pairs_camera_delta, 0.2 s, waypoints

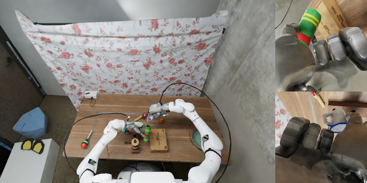R 114 218 1237, -10 65 76, 76 54 -37, 42, tips -60 -137 235, -59 -190 236, -29 -144 135, -8 -146 131, 11 -151 124. L 69 359 1181, 51 86 -2, 36 -19 91, 35, tips -68 146 223, -72 195 225, -32 151 125, -12 153 123, 9 160 116. Camera 1332, 0 -67 -75

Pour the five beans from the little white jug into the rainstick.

R: position x=-4 y=-18 z=-26 rotation rx=+2.1 ry=-4.1 rz=-8.4 grip=-7 thumb thumb_x=+0 thumb_y=+0 thumb_z=+0 index index_x=+0 index_y=+0 index_z=+0 | L: position x=+1 y=+0 z=-1 rotation rx=+0.0 ry=+0.2 rz=+0.0 grip=-35 thumb thumb_x=+0 thumb_y=-1 thumb_z=+0 index index_x=+0 index_y=+0 index_z=+0
